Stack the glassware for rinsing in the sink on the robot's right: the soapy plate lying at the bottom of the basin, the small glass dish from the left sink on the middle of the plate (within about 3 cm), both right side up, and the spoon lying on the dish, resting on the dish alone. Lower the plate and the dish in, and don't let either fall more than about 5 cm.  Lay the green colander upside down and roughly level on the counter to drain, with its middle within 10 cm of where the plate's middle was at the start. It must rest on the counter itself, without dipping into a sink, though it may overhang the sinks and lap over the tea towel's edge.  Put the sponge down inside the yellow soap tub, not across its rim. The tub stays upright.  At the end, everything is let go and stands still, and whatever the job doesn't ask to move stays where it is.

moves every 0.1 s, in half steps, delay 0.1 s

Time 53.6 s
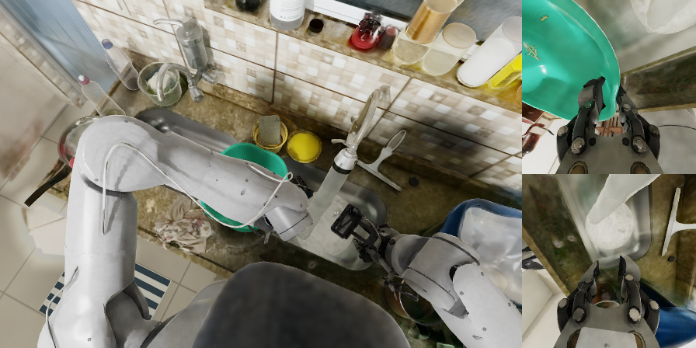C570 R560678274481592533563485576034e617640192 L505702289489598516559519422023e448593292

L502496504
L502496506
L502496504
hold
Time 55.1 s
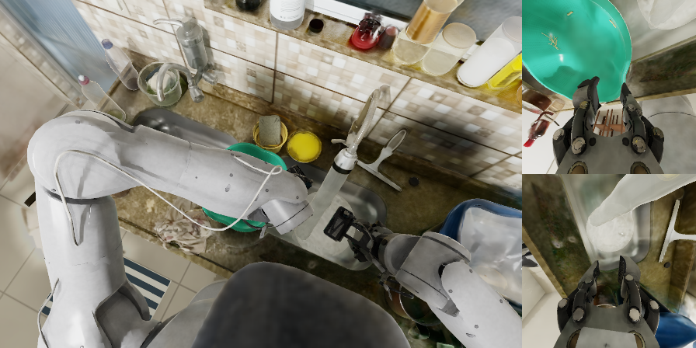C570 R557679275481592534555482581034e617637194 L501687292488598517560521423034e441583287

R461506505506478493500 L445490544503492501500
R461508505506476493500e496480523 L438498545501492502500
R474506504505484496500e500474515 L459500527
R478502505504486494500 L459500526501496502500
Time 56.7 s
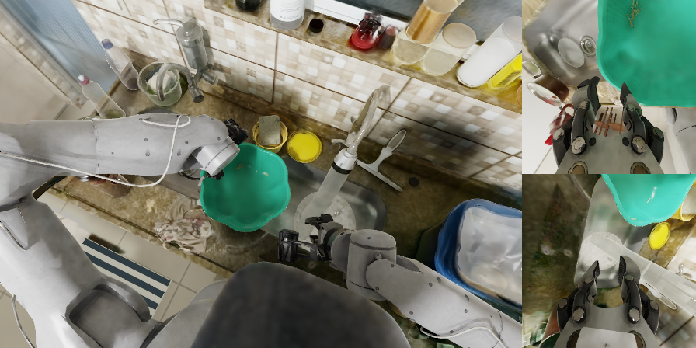C570 R533684279477590537502463593034e612631212 L462685321481596520570527434034e412583282

R471504510506480493500 L450512536501494502500
R462506507506478493500 L439516542501492502500
R476506504505486496500 L460510525501494502500e475520502
R473508502504484494500 L462516524504492505496e483520505
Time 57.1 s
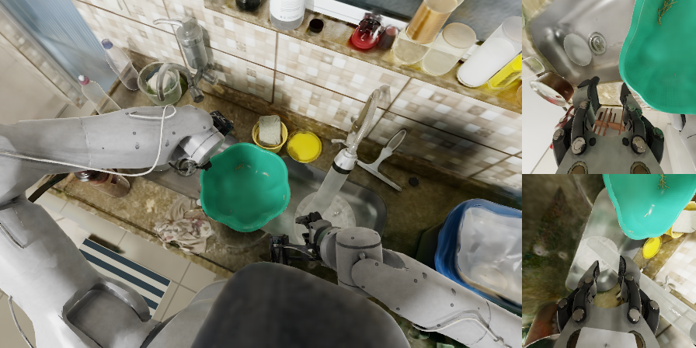C570 R527685280476590538489459591034e609630217 L453687328479596520572529437034e408585282

R467508505504480494500 L454528530507492508500
R459508506506478493500 L442534537508492510500
R476506505505486496500 L462522522503494507500
R473508502503484497500 L463526521503494507495
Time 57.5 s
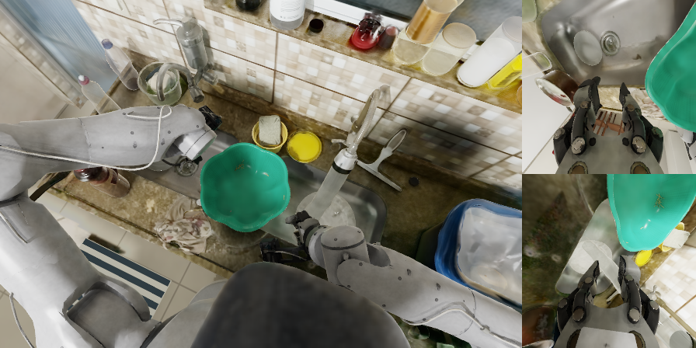C570 R522686281475589538475456586034e606630221 L444692335473593524573536442030e407588283

R468508507504480494500 L455536527506494510495
R463508504504480494500 L449542528506492510500
R474506504504486494500 L465530519503494507500e497524514
R479506502502488495500 L472526516503496507495e496524512
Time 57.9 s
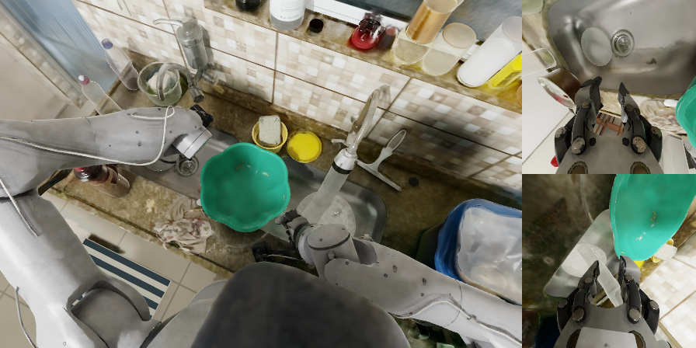C570 R516687282474589538463455581034e603631226 L435698340466590526573543447026e408591286

R480506504503488497500 L474526515504496505495
R480504504503488497500e488482513 L475524512504496505500
R484506502501490497500e490476513 L478520509502496504500
R492502506503494497500 L481516508502498504500
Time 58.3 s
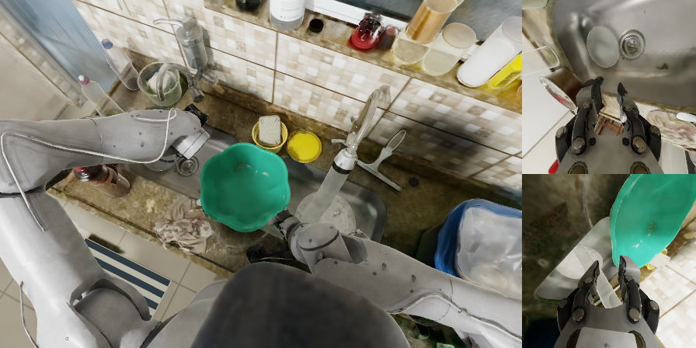C570 R512688283473589537455455577034e601630228 L431702344462588528573547450022e408594288

R493502505503496497500 L486512508
R491500504502496499500 L488512507502498504500
R493500503502494499500 L490512506
R493502503e492476507 L489510505501498502500
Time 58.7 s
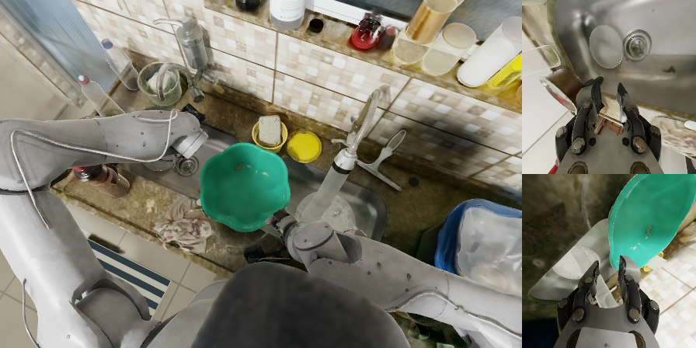C570 R511688283473589537452454575034e600628230 L428704345459587529572550452022e408596289

R490502502501496497500e490472508 L489510505
R498500505 L491508504
L496506500
hold
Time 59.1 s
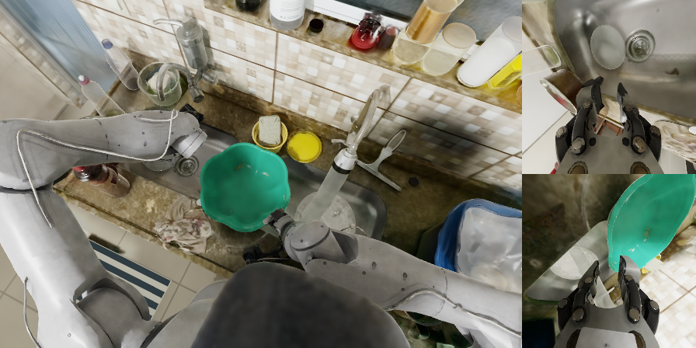C570 R509689284473589537450454573034e598625231 L426706346459586529572550453022e409597289

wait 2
R490522508
R485540515504502498500
R485536506
R487530505
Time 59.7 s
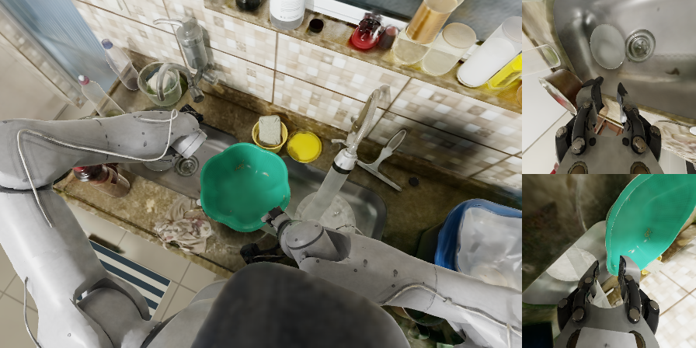C570 R508693286474588539450453573034e597627233 L426706346459586528572550453022e408597289

R489528511
R490528508e487500512
R492518506e490492508
R497512508
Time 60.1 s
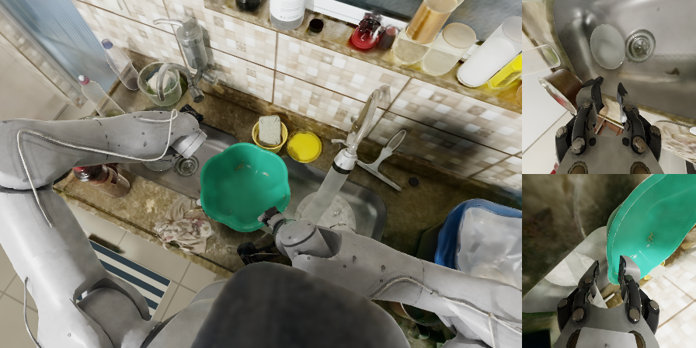C570 R506698287474589538450453573034e594629235 L426706346459587528572550453022e408597289

R495512509
R494514507
R493514505
R493514505
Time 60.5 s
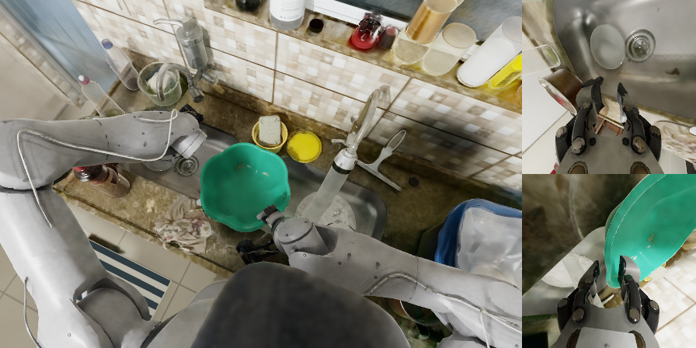C570 R505700289474588539449453573034e593630236 L426706346459587528572550453022e408597289

R495514504
R496508502500502500466
R497504499500502500466e497494503
R497502499498500501480
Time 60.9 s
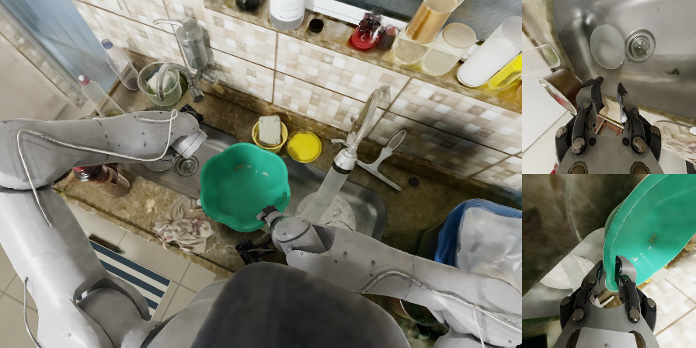C570 R504702290474588539450453573014e592631237 L426706346459587528572550453022e408597289

R499500498498500501494
R499502498500500500494
R499502498500500500494
hold
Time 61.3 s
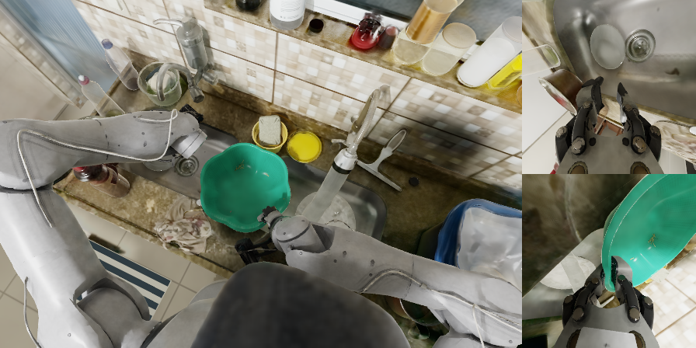C570 R504702290474588539450453573007e592630237 L426706346459587528572550453022e408597289

hold
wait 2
R506472493
R512444487
R511446495
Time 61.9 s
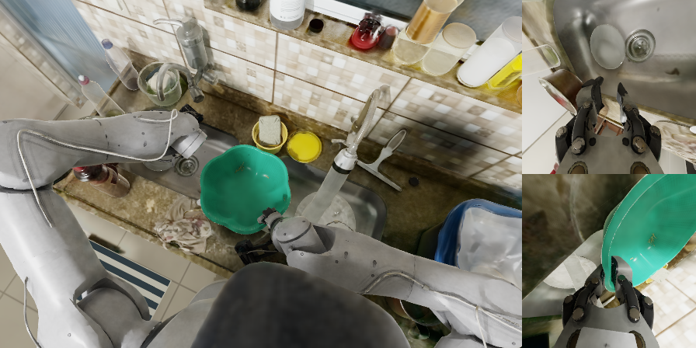C570 R505700288474589538450454574007e593628236 L426706346459587528572550453022e408597289

R529456490498508501495
R547458477489516500495
R547460483492516501495
R549464482492516501495
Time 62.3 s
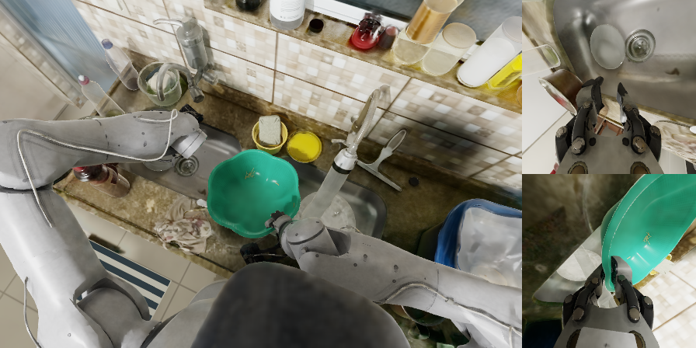C570 R510692283476591534455459579006e597622232 L426706346459587528572550453022e408597289

R558468472487518501495e531462459
R560466473489520500495
R561466475487522501495 L497528503505500507500
R559466469484524504495 L492558506507500512500
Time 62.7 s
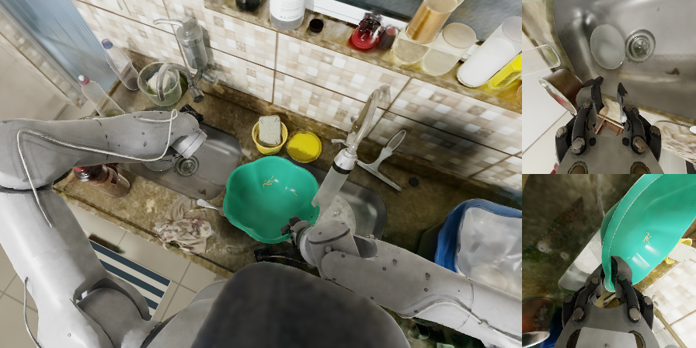C570 R521687276479594526466468588006e603616224 L426707347458586529572551453022e409598290

R546470481490518502495 L493556499503500512500
R534474488493516509495 L494556502505500511500
R530476483491518519495 L495564509509500511500
R526480489492514516495 L494556500504502509500
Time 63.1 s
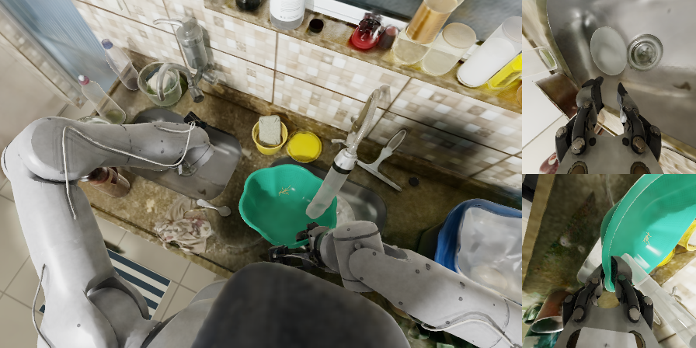C570 R528682271476595519480476595006e608614216 L424718348451580534568559457022e415605295

R524478490493516516495 L495558498504502509500
R523476486491518521495 L494562507507500512500
R520478492494514518495 L496556500502500510500
R519482494495514513495 L496548502503500507500e519550509
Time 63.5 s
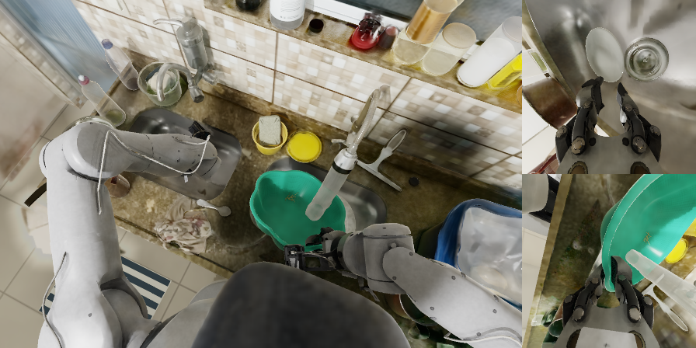C570 R532679267466593515493481598006e613616206 L423730349446575537563566459022e422615299

R516482491493512514495 L498542505505500507500e518548506
R515482494495510513495 L497542499503500507500
R514486497497510510495 L498534501503500507500
R513488499499508507495 L499526503
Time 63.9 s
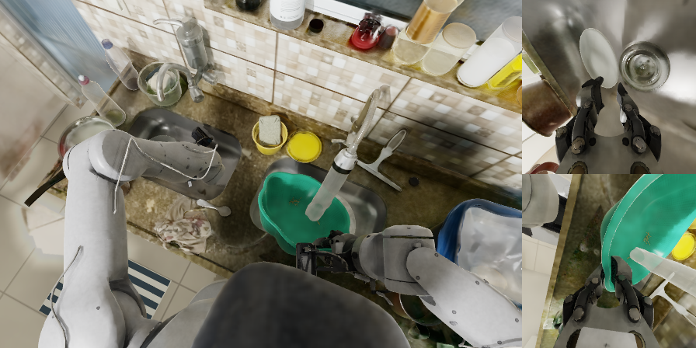C570 R535676264458590513502486599006e615617200 L422738349442571539560570461022e425624300

R511488495497508508495 L501514502
R510486494496508510495 L503504501
R511486495496510510495
R512486497495510509495
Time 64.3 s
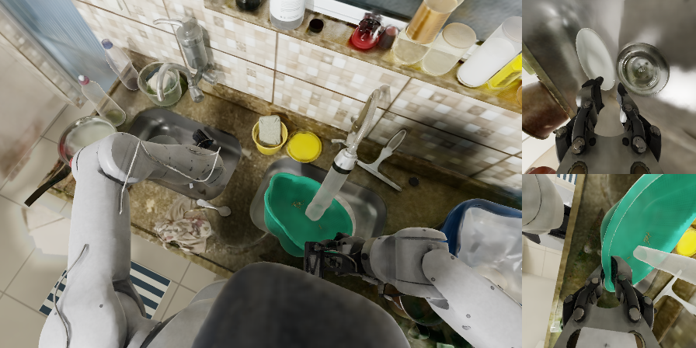C570 R536675263453588512508491599006e617618196 L422741349441570539559571462022e427627300

R514488497497508508495
R513488499499508507495
R507492501500504504495
R503494503
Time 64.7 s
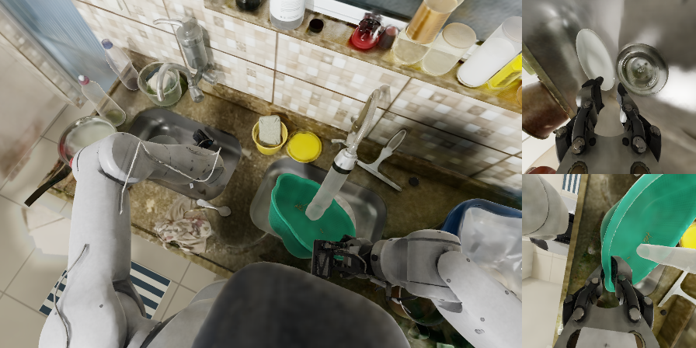C570 R538673261449585512513494599006e617619192 L422741349441570539559571462022e427627300

R503496503
R503496503
R502496504
R502496504
R502496504
R502496504
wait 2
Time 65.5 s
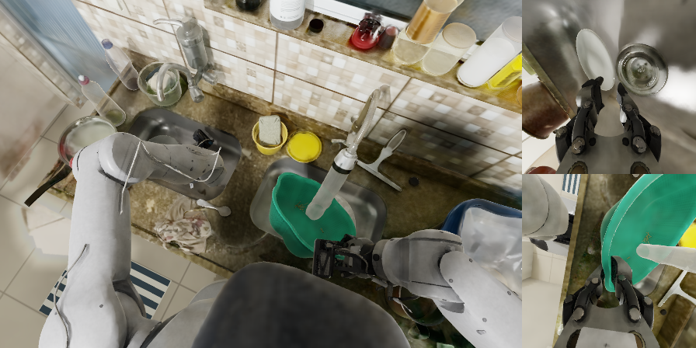C570 R538673262449585512513494599006e618619192 L422741349441570539559571462022e427627300

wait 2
L493514503
L488528507
L486528503
L486518503
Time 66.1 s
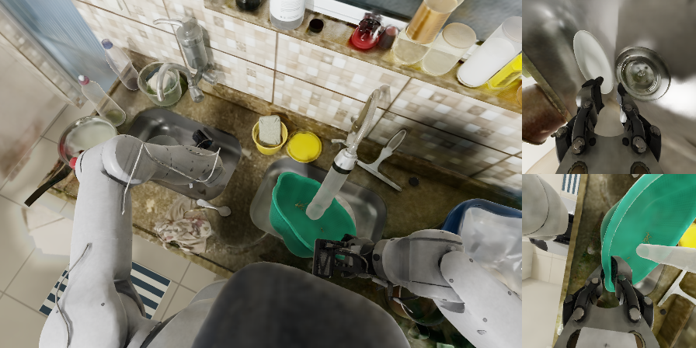C570 R538673262449585512513494599006e617619192 L420744350441570540559571462022e427629300

L488512507
L488510507
L489508505
L489504505
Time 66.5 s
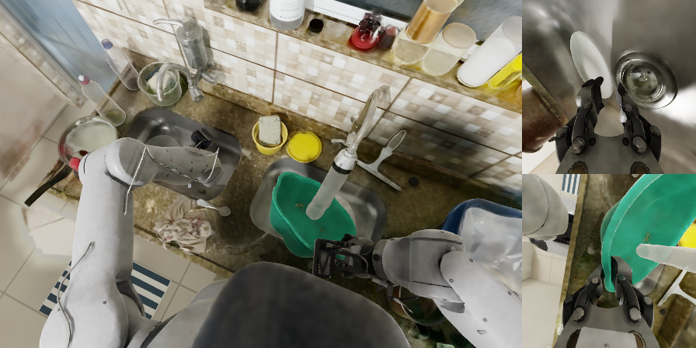C570 R538673262449585512513494599006e617619192 L418747352441570540559571461022e427632300

L485500506
L484498509
L485500506
L491500504503500501479
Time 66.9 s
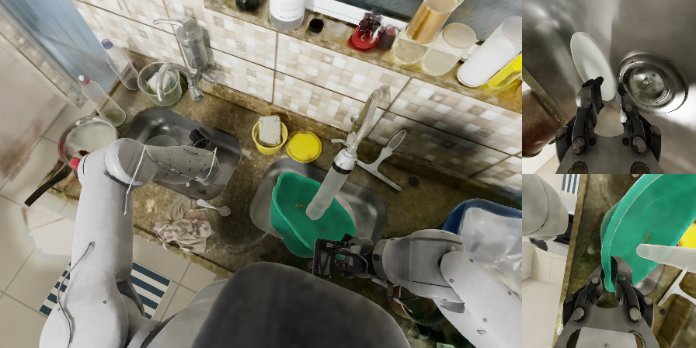C570 R538673262449585512513494599006e617619192 L417747353441571540559571461022e426632300

L492500501501500502479
L494498500500500500490
L496498500
L496498500
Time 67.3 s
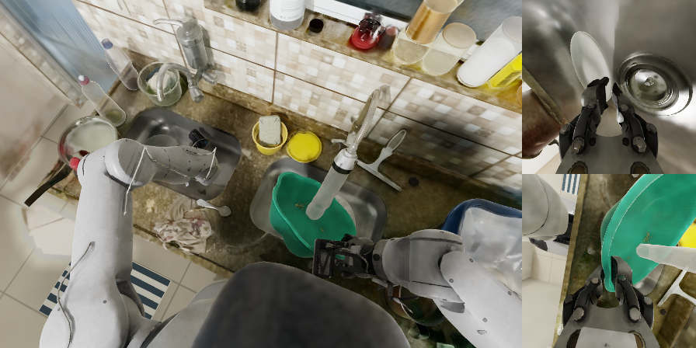C570 R538673262449585512513494599006e618619190 L416747353441570540559571462005e426632300

L494498500
L496498500
L496500500
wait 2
R511490489494510511495 L497478499
R520480479486520523495 L499456498
R528480478484522524495 L508436499500504500496
R528480480486522523495 L516428496500510500496
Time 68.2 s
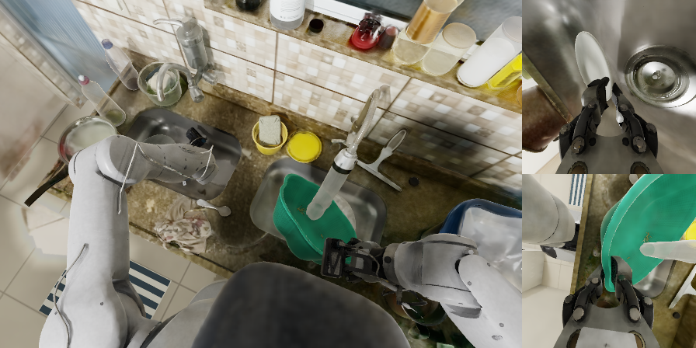C570 R540670259441580511521502598006e618621186 L415742352441570540558571461004e424627300

R521486487491516515495 L512450497501508497497
R519488488491514515495 L512450497501510497500
R517486484488516518495 L514438492499514498500
R520488485490516517495 L517436493499512498500
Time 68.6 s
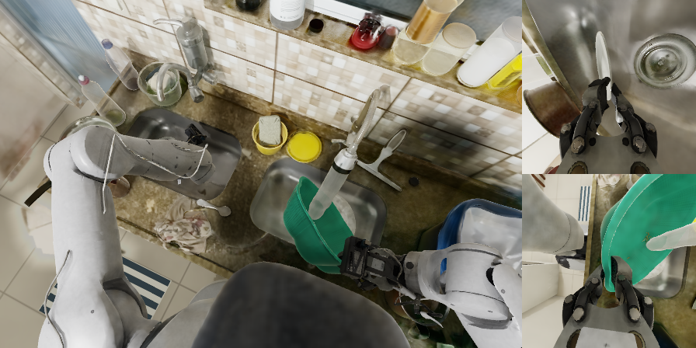C570 R544666255431572512532515593006e619624176 L417729351445571544555571456002e420615298

R520486485490516517495 L515434494499512498499
R521484483488516518495 L516430491499514498499
R520486485490516517495 L515436494501512497499e466450475
R520486485490516517495 L520436490501514497499e467454472
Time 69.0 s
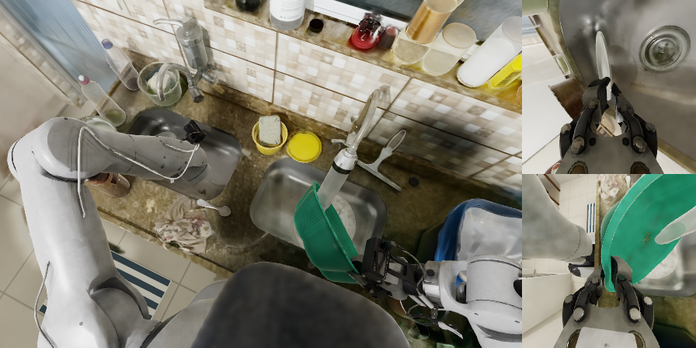C570 R547663252425565514538525589006e618626169 L419717349449571548552570451002e416604295

R519486483488516518495 L526434485498516496499
R518486486490516517495 L528438489499514498499
R521484483487518521495 L529446490499520498499
R526480479484522524495 L531450487499530498499
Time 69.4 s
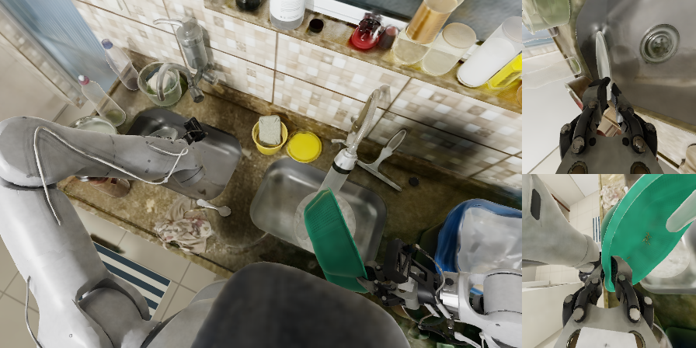C570 R550659249419556517543538582006e616629161 L423706346455573552548569445002e410595289

R530478477483524527495 L533454486499536498499
R530478477483524527495 L531460487497538499499
R528480478483524527495 L531464487497538499499e466470460
R527480476483524527495 L533464486497538499499e465474458
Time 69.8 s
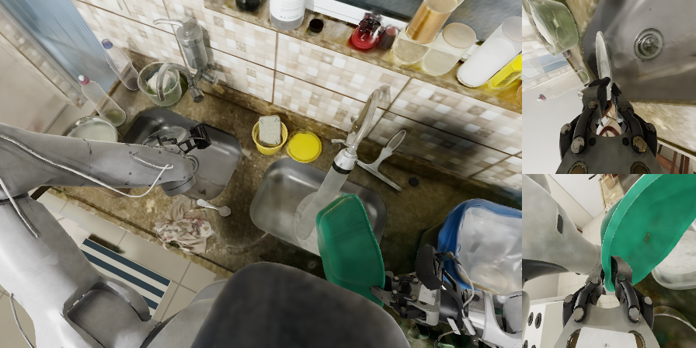C570 R556653244413541526547557567006e612634150 L429697342472574561529567432002e405586281

R527480476483524527495 L537468485497538497499
R526478474484522528495 L537468485499538498499
R526478474485522528495 L536470483499538498499
R527480476485524526495e464500448 L538470482497538499499
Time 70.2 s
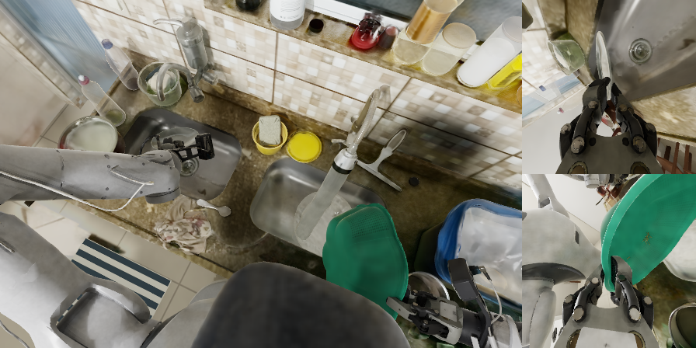C570 R560649240411529535544572554006e606637141 L436693338489576563512564425002e400582274

R525478477483522527495e462494451 L539470484498536501499
R525480477481522527495 L540472486500538500499
R522480480483522527495 L541474485499538498499
R521478483483522527495 L539476484497538499499
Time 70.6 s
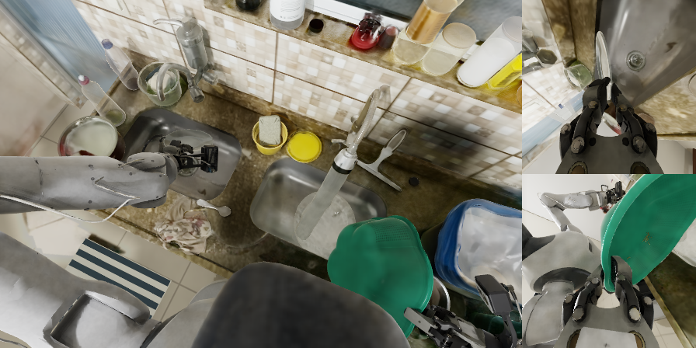C570 R566643235413515548535587536006e598638131 L445688333509578561489562422002e398576266

R520476485483522527495 L541478485498538501499
R521476487483522527495 L541480485500536500499
R527462487488520522495 L548482480500538500499
R532448489490516517495e476486479 L552484479502538499499
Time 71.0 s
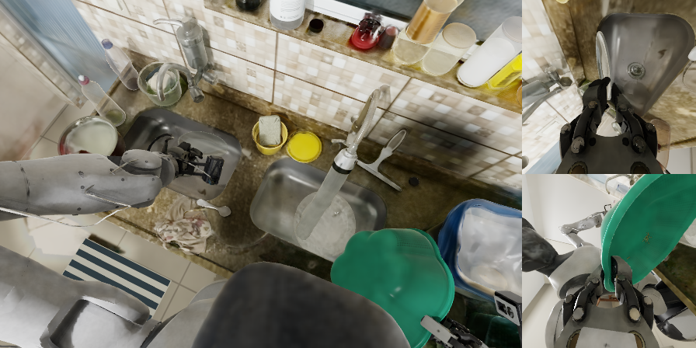C570 R571636233420505559522595521006e592638125 L454685329526580555468561427002e398574262

R530440499495508509495e499484498 L548488480503532497499
R527440508497504503495 L543492483501526497499
R525436514 L541494483502526499499
R515458509503500501495 L529496490502516499499
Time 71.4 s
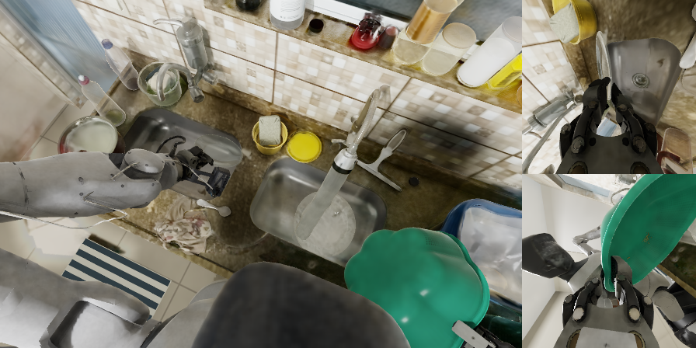C570 R577625233422503563518597517006e592637125 L461683326537578549456562435002e398573262

R512458513 L527498491502516499499
R516444517500500504495 L538498487502522499499
R520432522 L543498484502524499499
R511458515 L529498490502516499499
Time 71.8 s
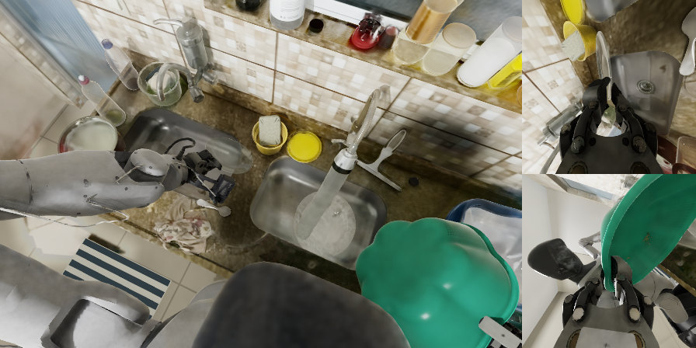C570 R580614236422501563516597518006e596636129 L468683323545578544448563442002e399574263

R502484506 L538502487501522497499
L558504478501534497499
L568506472501538497499
L569504474503540497499
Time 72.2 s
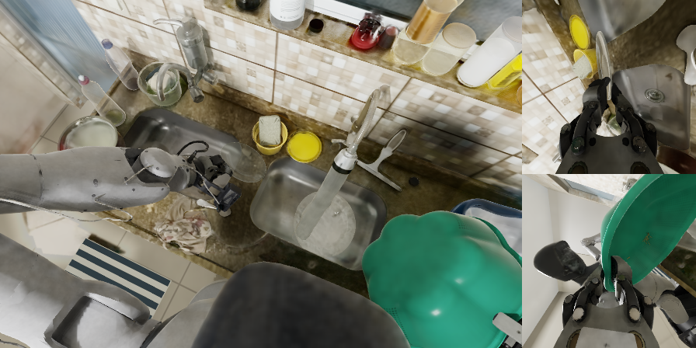C570 R581611238422501563517597518006e599636131 L477684319554577535439564453002e401575267

L568506472503540497499
L567506473503538497499
L568506472501538497499e528518536
L568506472502538499499e530518537
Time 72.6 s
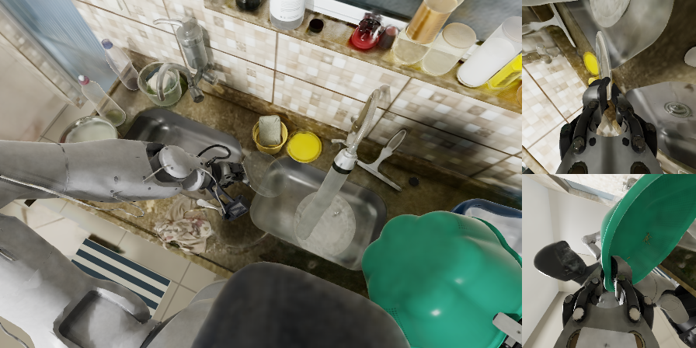C570 R581611238422501563516597518006e599636131 L490685313564575520430567473002e407577274

L568506472503540497499
L570508471503540497499
L567512473501538497499
L568512472501540497499
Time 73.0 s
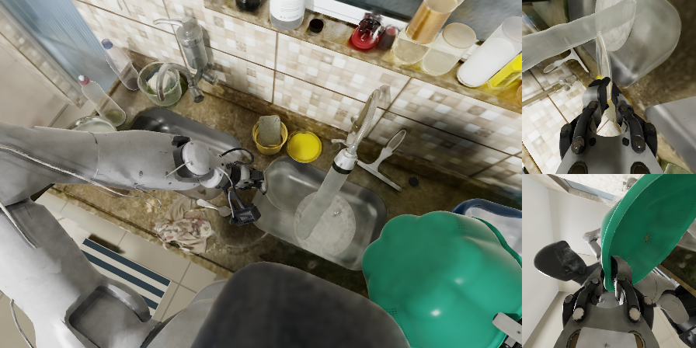C570 R581611238422501563516597518006e599636131 L503687308568573502427568494002e415581281

L564518476501540497499
L563520479501538497499
L561532479501532497499
L565538480501528497499e556546536
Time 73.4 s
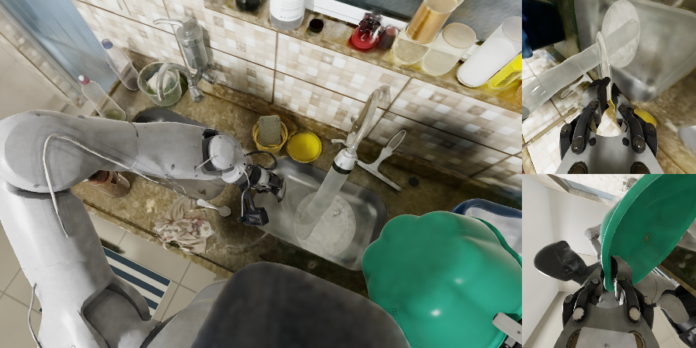C570 R581611238422501563516597518006e599636131 L515691304568572484430570514002e426585288

L547530483500518500499e538538525
L545534488499514498499
L547546489499516498499
L545546488498514501499
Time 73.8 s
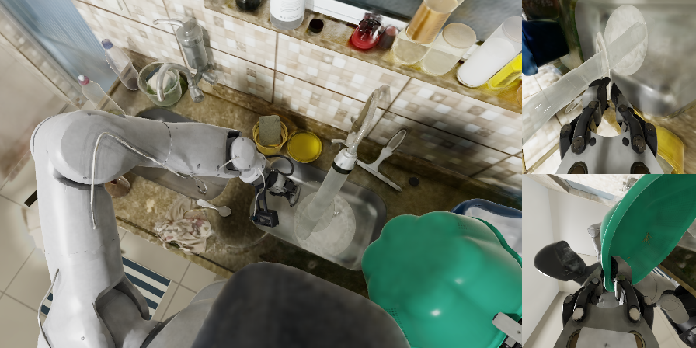C570 R581611238422501563516597518006e599636131 L525698302566571476433570524002e436593293

L543548489500514500499
L545550493499514498499
L537550491497514499499
L525528492499508498499
